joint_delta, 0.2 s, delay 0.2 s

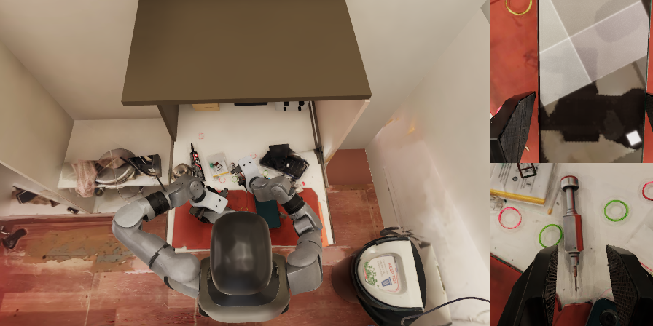R joints -51 -22 24 -4 80 70 -48, 341 -16 57, 59 30 -75, 46 -89 0, 31. L joints -87 70 -89 -17 -29 16 -62, 214 88 60, -20 -34 -92, -89 46 2, 73. Camera -47 6 990, 42 -2 -90, -4 -100 1

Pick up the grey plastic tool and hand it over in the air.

R450501533572455493584499 L500499501499500501501487
